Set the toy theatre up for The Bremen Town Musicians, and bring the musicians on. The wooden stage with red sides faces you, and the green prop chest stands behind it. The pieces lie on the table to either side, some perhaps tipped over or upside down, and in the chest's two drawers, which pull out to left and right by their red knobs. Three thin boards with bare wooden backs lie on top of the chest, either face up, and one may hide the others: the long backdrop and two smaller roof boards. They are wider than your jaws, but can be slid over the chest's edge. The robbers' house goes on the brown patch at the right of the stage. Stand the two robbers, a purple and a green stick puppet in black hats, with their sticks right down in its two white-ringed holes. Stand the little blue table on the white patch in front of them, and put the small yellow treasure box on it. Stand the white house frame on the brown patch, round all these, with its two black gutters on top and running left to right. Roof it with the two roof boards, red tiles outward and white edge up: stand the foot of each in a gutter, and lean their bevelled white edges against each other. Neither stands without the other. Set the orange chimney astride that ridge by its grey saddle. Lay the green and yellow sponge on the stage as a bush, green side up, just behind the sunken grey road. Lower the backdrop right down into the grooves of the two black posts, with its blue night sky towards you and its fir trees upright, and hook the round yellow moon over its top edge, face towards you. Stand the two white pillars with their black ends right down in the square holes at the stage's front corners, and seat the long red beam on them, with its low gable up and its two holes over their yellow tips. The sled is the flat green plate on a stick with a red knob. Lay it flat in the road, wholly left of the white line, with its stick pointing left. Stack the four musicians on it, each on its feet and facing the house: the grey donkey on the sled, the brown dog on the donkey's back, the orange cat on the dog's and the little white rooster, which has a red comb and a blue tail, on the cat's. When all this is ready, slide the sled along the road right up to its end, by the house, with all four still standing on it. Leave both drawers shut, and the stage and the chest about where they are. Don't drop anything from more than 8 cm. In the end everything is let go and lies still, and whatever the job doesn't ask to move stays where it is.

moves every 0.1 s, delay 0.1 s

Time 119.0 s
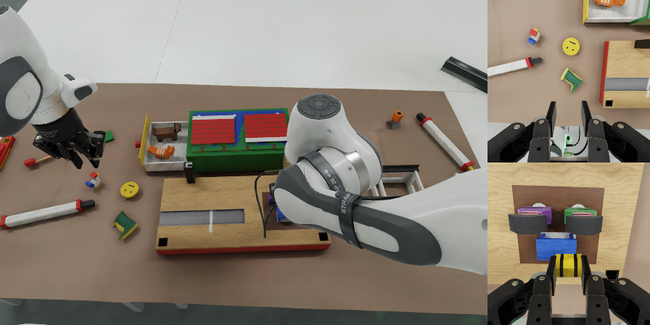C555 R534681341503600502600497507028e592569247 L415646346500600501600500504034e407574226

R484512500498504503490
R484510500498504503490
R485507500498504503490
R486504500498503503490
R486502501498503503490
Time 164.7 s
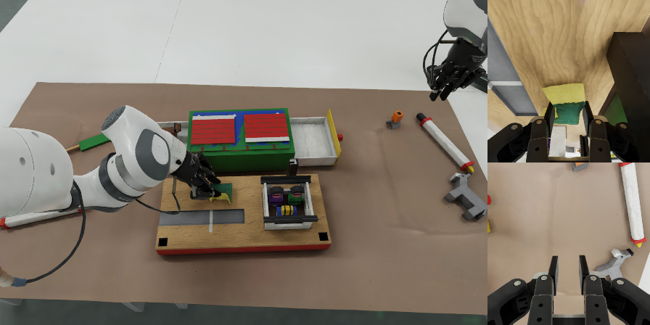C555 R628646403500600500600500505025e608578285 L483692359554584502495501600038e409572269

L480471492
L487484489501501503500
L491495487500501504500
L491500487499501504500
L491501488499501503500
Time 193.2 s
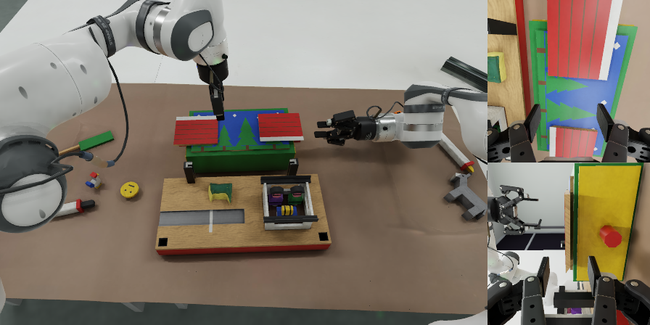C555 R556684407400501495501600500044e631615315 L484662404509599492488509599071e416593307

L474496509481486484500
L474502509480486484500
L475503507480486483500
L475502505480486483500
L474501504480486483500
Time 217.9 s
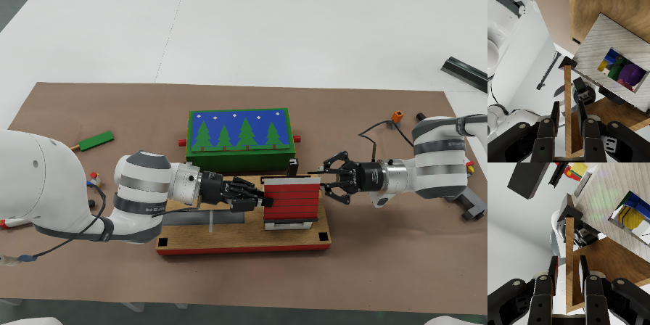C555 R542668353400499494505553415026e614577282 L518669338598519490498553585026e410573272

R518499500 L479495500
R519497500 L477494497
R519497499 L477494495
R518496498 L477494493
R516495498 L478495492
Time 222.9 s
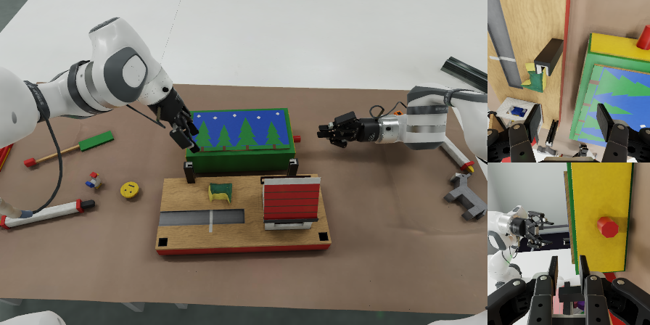C555 R558685407400500494500600493026e631615314 L470669381540591489487518598071e403575281

R500500510506500500500 L490507532504504513500
R500497505505500499500 L490508534504505513500
R500495504505500499500 L486510536504505515500
R500495503504500499500 L489509531504504513500
R500496502503500500500 L490511531504504513500
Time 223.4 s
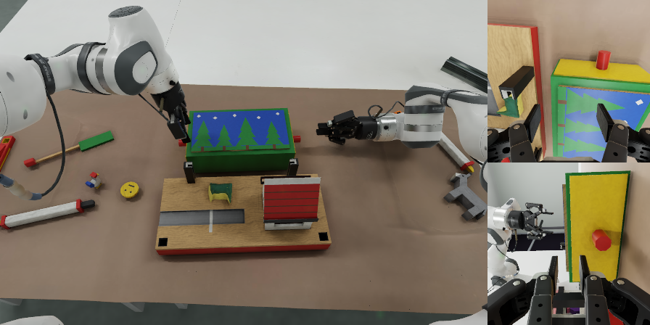C555 R558687411400500495500600497026e631619317 L461673393519598495490507599071e402578289

R500497500 L492513529504504512500
R500498499 L491513527503504512500
R500499498 L496510522502504509500
R501499498 L501512516501503506500
R500499498 L504513512501502503500
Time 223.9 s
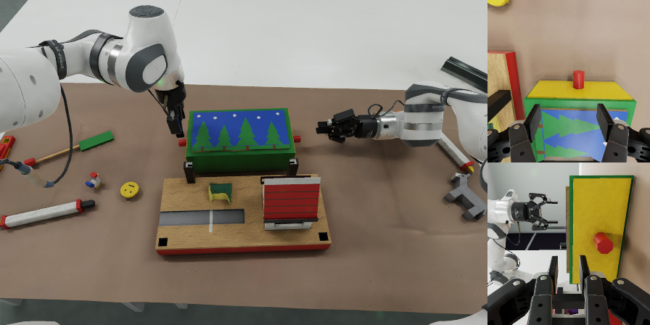C555 R558686411400500494500600500026e631619317 L455677401503600499494501600071e402582296

L505513508
L506512507
L507511507
L507510508
L508511509502500500500
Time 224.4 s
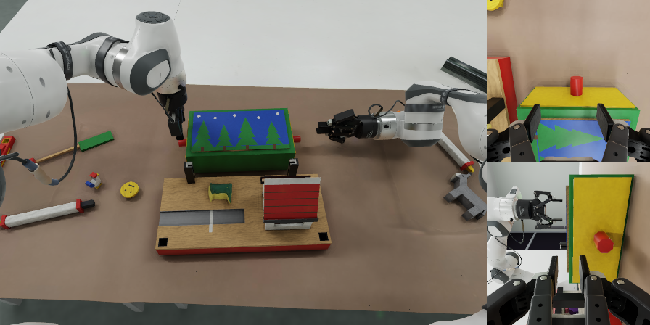C555 R558686411400500494500600500026e631619317 L455682402500600498495502600071e402584299

L508511509
L509509508
L509506508
L509503507
L508501507503501500500
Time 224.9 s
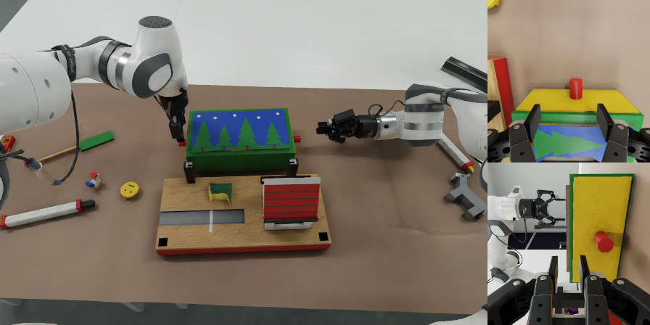C555 R558686411400500494500600500026e631619317 L455685402500600497494503600071e403585301

L508501507503501500500
L508501507503501500500
R501499502 L507501506
R501499502 L505501504
R501499502 L502501503
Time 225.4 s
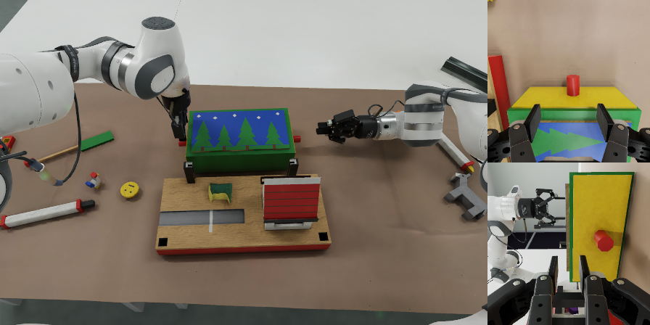C555 R558686410400500494500600499026e631619316 L456685403500600500495500600071e403585301

R500499502 L500501502
R500499502
R500499502
hold
hold
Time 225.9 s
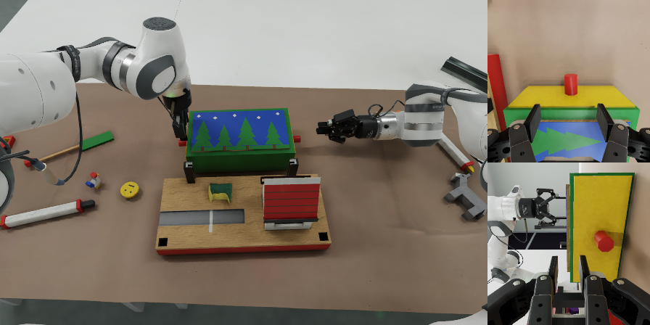C555 R558686410400500494500600499026e631619316 L457685404500600500495500600071e403586301

hold
L501502500
L502505500
L502505500
L503507500
L504509499
L503507499
L503505499
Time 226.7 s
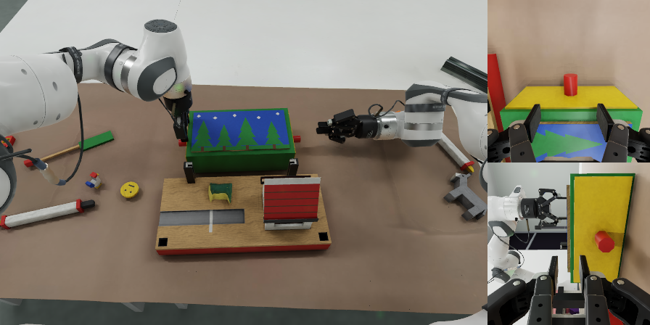C555 R558686411400500494500600499026e631619316 L457687404500600500495500600071e403586302

L501503499
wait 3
L502501499
L503502499
L504503499
L505503500
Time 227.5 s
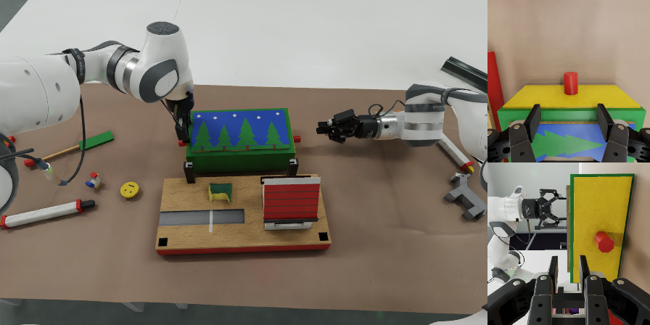C555 R558686411400500495500600499026e631619316 L458688404500600500495500600071e404587303

L508503500
L512503501
L515503501
L518503502
L520503502
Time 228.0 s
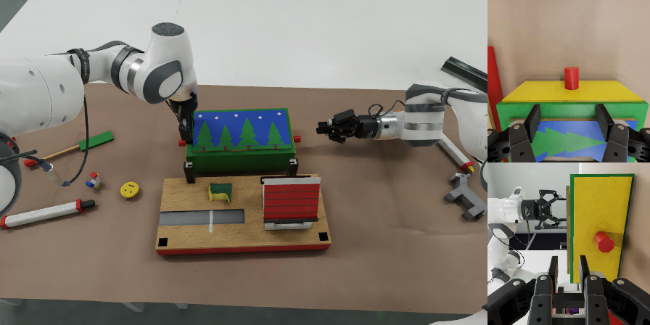C555 R558686411400500495500600499026e631619316 L461688404499600501495499600071e405587303

L520503502
L519503502
L519504502
L518504501
L518504500
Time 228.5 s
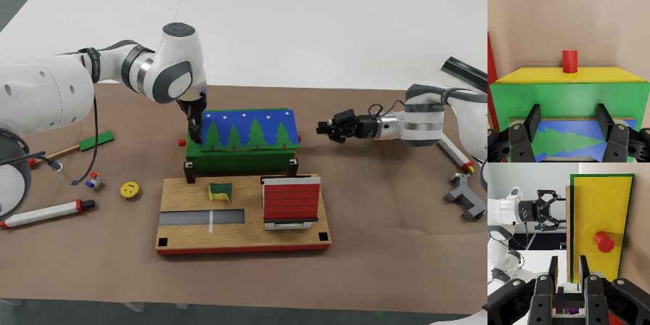C555 R558686411400500495500600499026e631619316 L467688405500600502495498600071e407589305

L519504500
L519504500
L516504499
L512503499
L509503499
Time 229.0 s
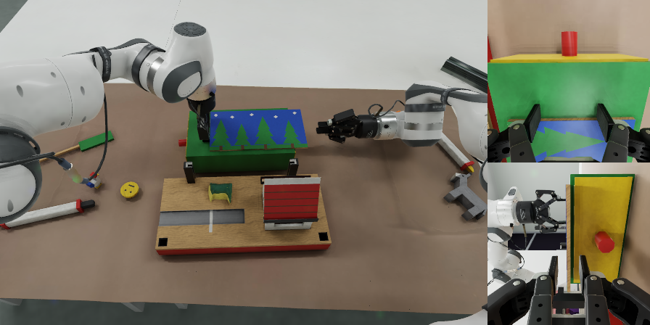C555 R558686411400500495500600499026e631619316 L473688406500600502495498600071e409591306

L508502499
L505497498
L502492498
L495481497
L488470497
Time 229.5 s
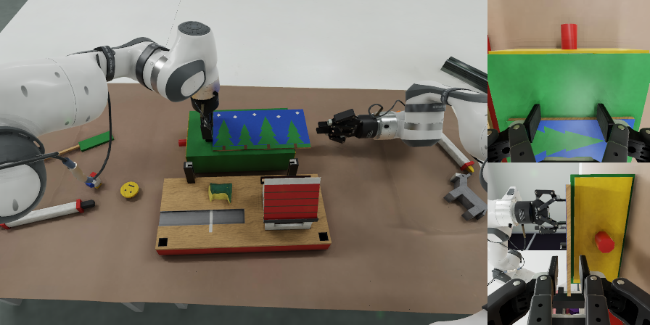C555 R558686411400500495500600499026e631619316 L475687406500600502495498600071e410592307

L488472495
L490478493
L492485491
L493491490497501499500
L494493490497501499500
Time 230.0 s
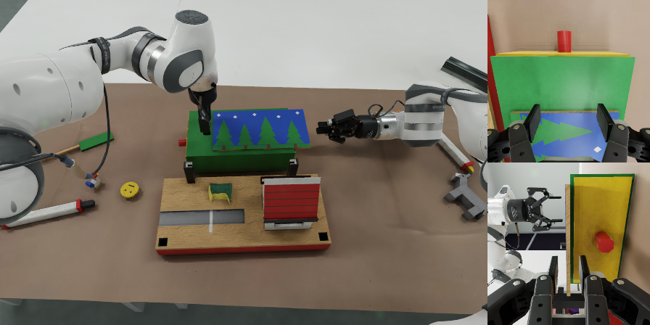C555 R558686411400500495500600499026e631619316 L474682408499600503494497600071e410591306

L494493490497501499500
L495493490497501499500
L496494492
L498496494
L499499496
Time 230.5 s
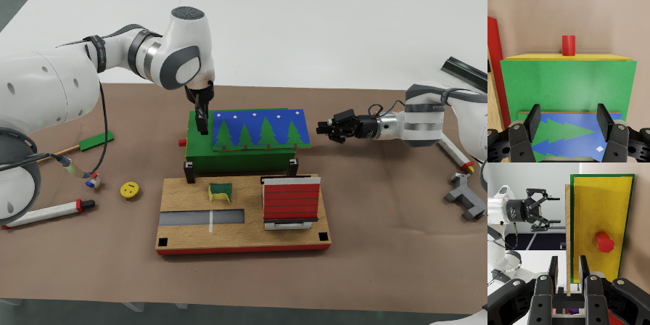C555 R558686411400500495500600499026e631619316 L472680406500600500495500600071e409590306

L501502497
L501503498
L501502499
hold
L501500502
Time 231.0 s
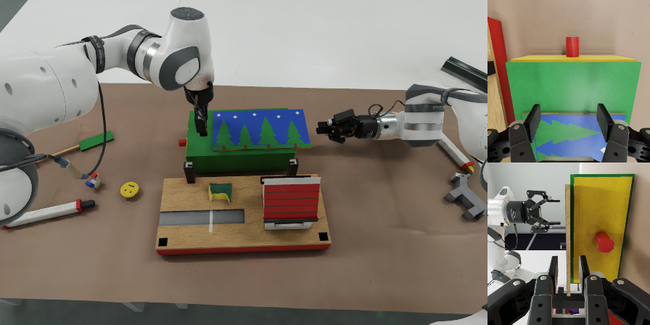C555 R558686411400500495500600499026e631619316 L472680404499600499495501600071e409589305

L501499503
L501500502
L501500502
L501500502
L501500502
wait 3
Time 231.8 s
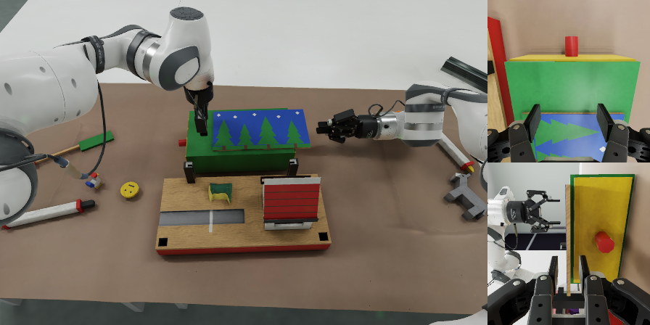C555 R558686411400500495500600499026e631619316 L472680405500600500495500600071e409589304

hold
R493500499500500499506 L497488493500500496500
R486500499500500499506 L494476485500500493500
R479500499500500499506 L489464478501501490500
R481501497 L486468479502501493500
R479503496 L484466475502501493500
R479503495 L485467472502501492500
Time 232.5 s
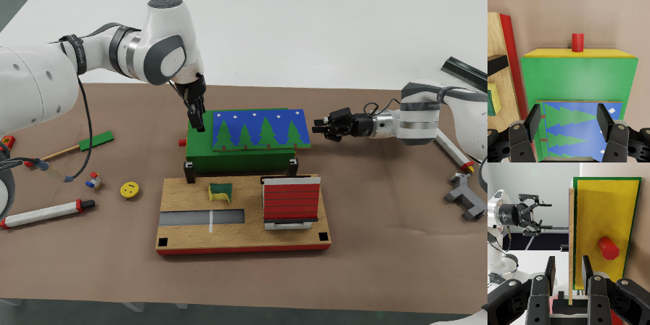C555 R554685412400500494500600500031e630619317 L471671401511599500495501600071e406584298

R478503495 L487464470502501491500
R482502495 L488472476502501493500
R481502495 L487470476502500493500
R481502495 L489468475502501492500
R479502495 L489464473502501490500
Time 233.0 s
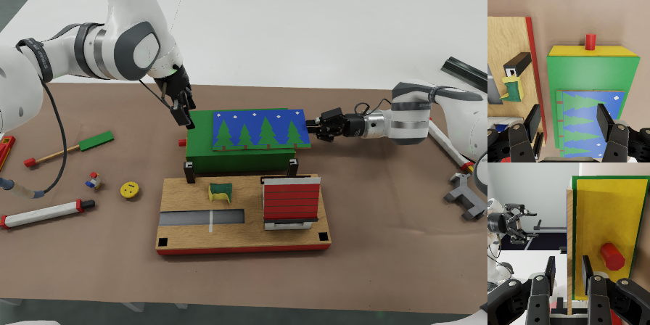C555 R548686411400500494500600500031e628618318 L467659393523597500494501600071e404576284

R482502495 L489471478502501493500
R488502495 L487469475501501493500
R493501495 L488466472500501493500
R497501496 L487461469500502491500
R498501496 L488468474501502493500
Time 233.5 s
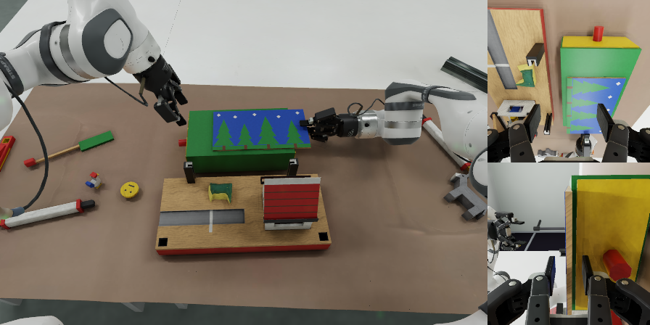C555 R544686411400500494500600499031e626618318 L464648387535594502494500600071e406572271

R498501496 L488466473501502492500
R498501495 L490464471501502491500
R498501495 L490460468500502489500
R499500496 L491467473500502492500
R500499497 L490466472501502492500
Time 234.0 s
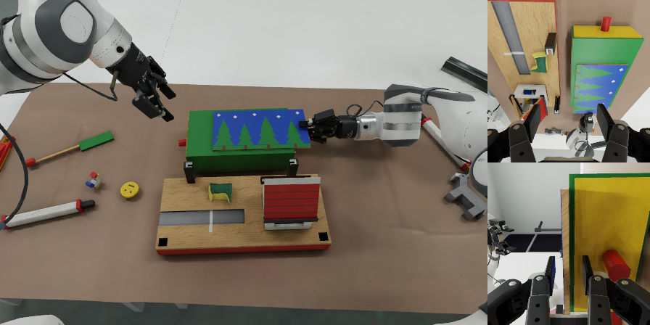C555 R543686411400499495499600499031e626618318 L459635379546589503494500600071e407570259

R501498499 L491464471501502491500
L491460469501502489500
L492467473500502491500
L492466472501502491500
R499502500 L493464471501503490500
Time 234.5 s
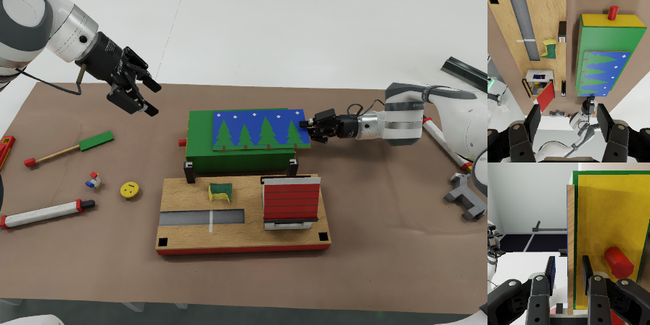C555 R543685410400501495501600500031e626616317 L455623372556583504493500600071e408570249

R499502500 L492460468501503489500
L493467473501503491500
L493465472501502491500
L494464471501502490500
L494461469500503489500
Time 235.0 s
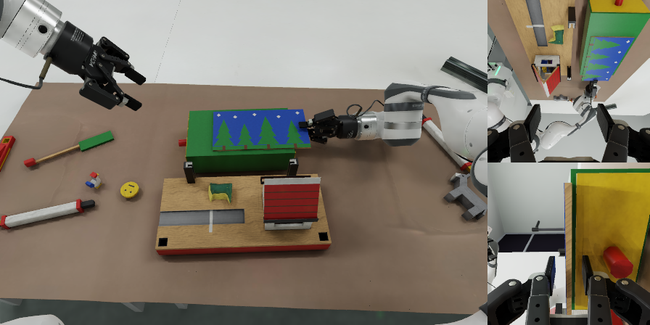C555 R543686410400501495501600499031e625616317 L452611364566575505493500600071e409571242

L494467473501503490500
L494470475501503491500
L497475478501503492500
L498477479500503493500
L499480480500503494500
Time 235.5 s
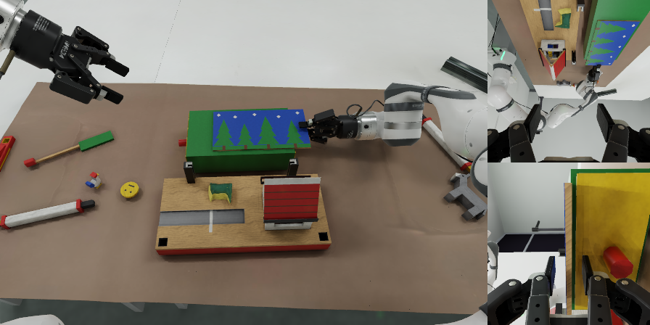C555 R543686410400501495501600499031e625616317 L448600358573568505493499600071e409571237

L499482482500503495500
L500484484500503495500
L501486485500502496500
L501487485500502496500
R501499502 L501488485500503496500
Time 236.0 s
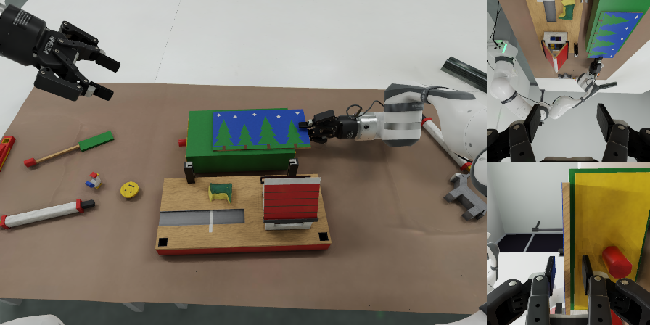C555 R543686410400501495501600499031e625616317 L447595355577564506493499600071e408572234

R501499502 L501488485500503496500
R501499502 L501490486500503497500
R501499502 L502492488500503498500
L503494489499503498500
L503495490499503498500
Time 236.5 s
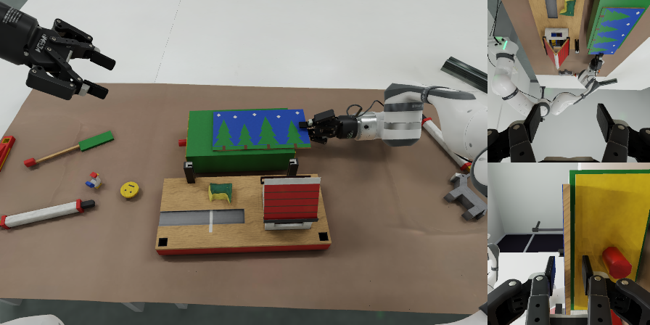C555 R543686410400501495501600499031e625616318 L446593353578562506493499600071e408572233

L503495491499503498500
L503495491
L502496493
L502497495
L502498497
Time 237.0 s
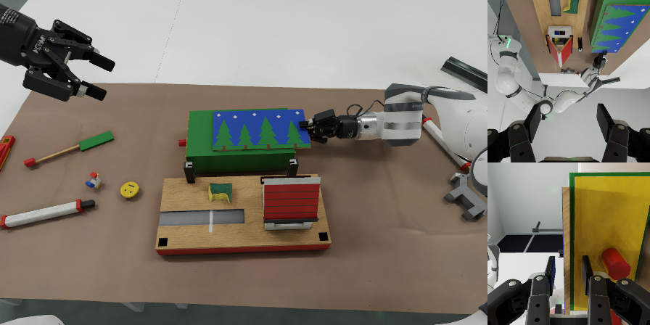C555 R543686411400501495501600499031e625617318 L446592352579561504495500600071e408572233

L502499499
hold
hold
hold
hold
R500500499500500500468 L499500501500499501460
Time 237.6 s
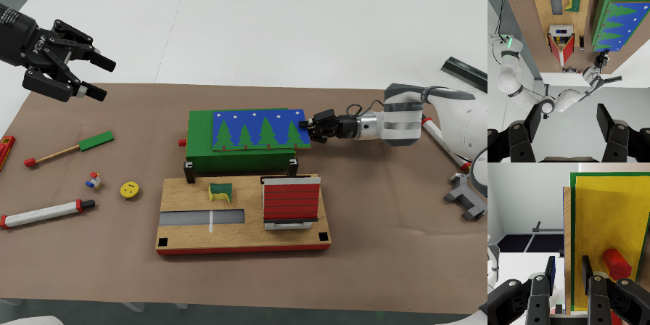C555 R543686410400501495501600500031e625617318 L447591351579561503496500600071e407572233

R500500499500500500468 L499500501500499501460
R500500499500500500470 L499500501500499501460
R500500499500500500485 L499500501500499501475
R500501499500500500493 L499500501500499501490
R500500499500500500493
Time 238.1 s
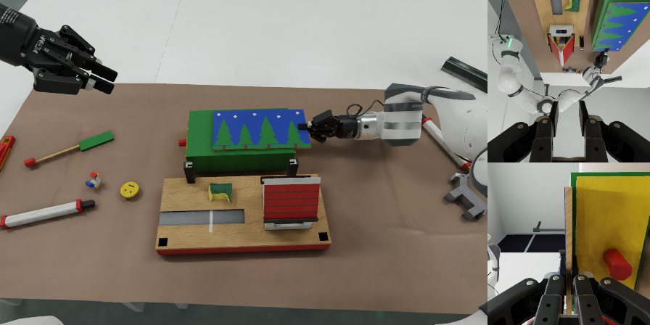C555 R543686410400500495500600500007e626617318 L447591351579561503496500600029e408572233

R500500499500500500493
hold
L499501502
L499501502
L499501502
hold
R500489498 L511510502
R499478498502499500493 L523520502
R499469497 L533527502
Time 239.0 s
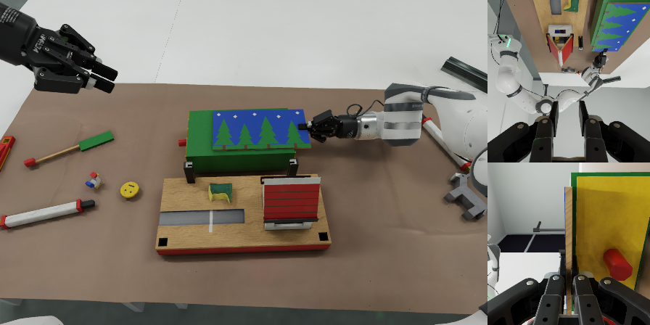C555 R543685411400500495500600500007e625616317 L448592351579561504495500600028e408572232

R498459494507498498493 L540532501
R498452490511496496493 L542532500
R497450485514495494493 L542530499
R496451481516494493493 L542529498501500497500
R496454478517493492493 L542529498501500497500
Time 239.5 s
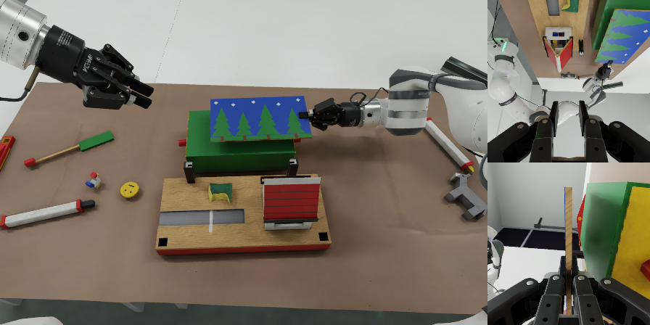C555 R542672411400501493501599510007e625611315 L461603353577563504495500600028e410573232

R496457477516493493493 L541528498501500497500
R497457477517493493493 L530519497501501497500
R497456477518493493493 L518510496501501497500
R498461478517493493493 L508502496501501496500
R498459478517493492493 L504498497501501496500
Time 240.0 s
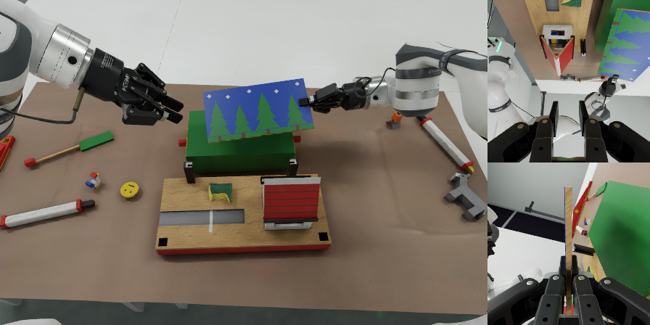C555 R539656407401510487505595531007e621600308 L472612353577564504495501600028e411573231

R497458478518493492493 L504497497501501496500
R498462479516494493493 L504497497501501496500
R498460479517494493493 L503498497501501497500
R498458479518494492493 L502499497
R498462480516494493493 L502500498
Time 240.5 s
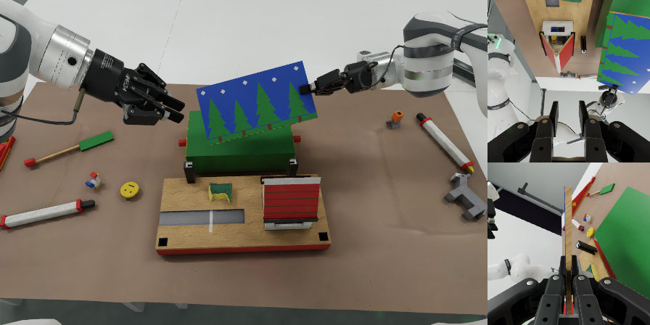C555 R537641403403519484508586551007e618591302 L472611353579562504495501600028e411573231

R498460480517494492493 L501500498
R498458480518494492493
R498462482517494493493
R497460481518494493493
R496458480520493492493
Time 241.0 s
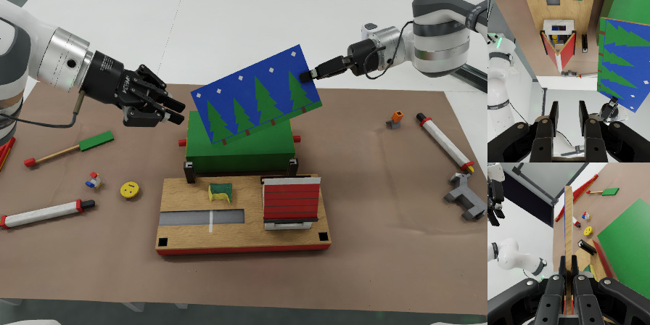C555 R535627398406529482509573568007e613584294 L473611352579561503496500600028e411573230

R498465482517494493493
R494468476519494493493
R491471469521493492493
R493480473516495493493
R490490465516495492493
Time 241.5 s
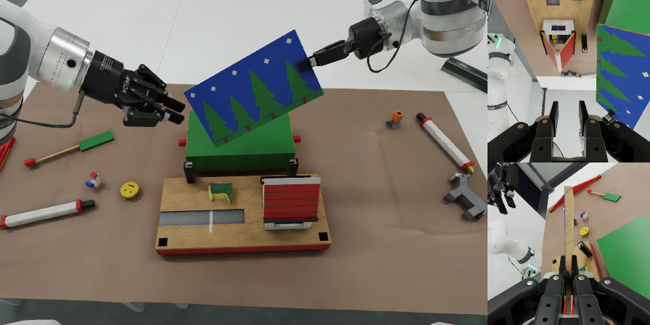C555 R531614392409538482507555584007e609579286 L473611352579561504495500600028e411573230

R488498459516496492493
R489503460516496493493
R487503457517497493493
R485501457519498493493
R486498462518499495493
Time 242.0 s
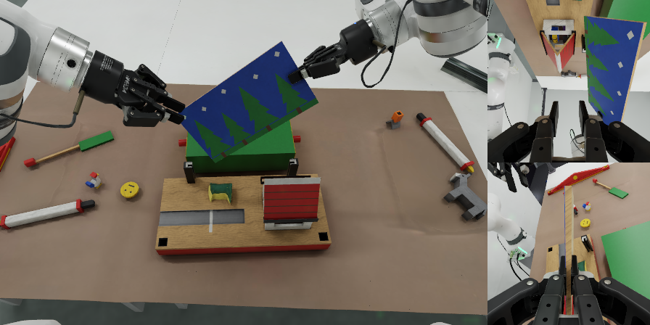C555 R525613379414548482501538593007e601573274 L473611352579561504495500600028e411573230

R484497460519500495493
R484496461519500496493
R485496463518500496493
R490495473513501497493
R491495477512501498493
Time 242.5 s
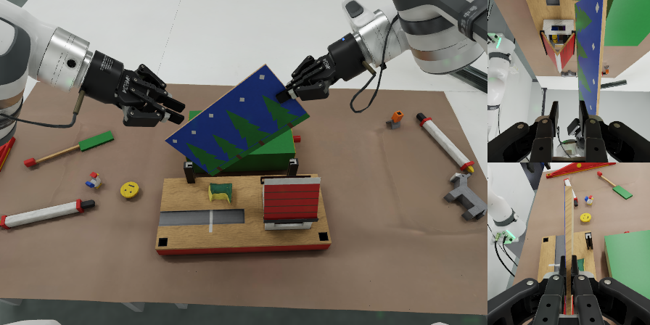C555 R518614366419556486497519598007e592570258 L473611352579561504495500600028e411573230

R492493481511501500493
R492493483510501501493
R493492484509501501493
R494491486508502501493
R495490487508502501493
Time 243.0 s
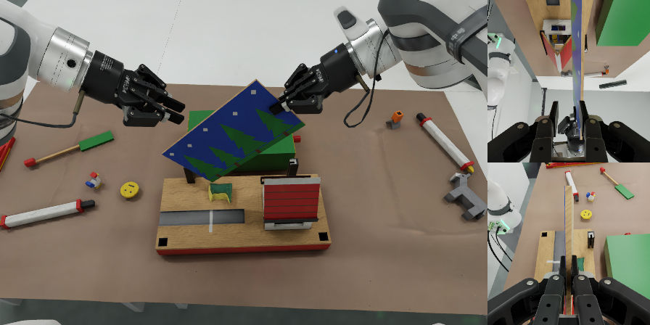C555 R515616360421560489494510599007e587570249 L473611352579561504495500600028e411573230

R495489488508502501493
R495489488508502501493
R495488488507502501493
R497488491506502502493
R498488493505503502493
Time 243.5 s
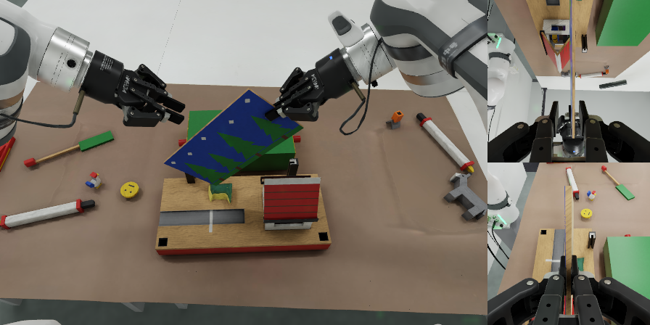C555 R513616356422562491493505600007e585570244 L473611352579561504495500600028e411573230

R500488496504503503493
R500488497504503503493
R500488497504503503493
R500488497503503503493
R500489497503503502493
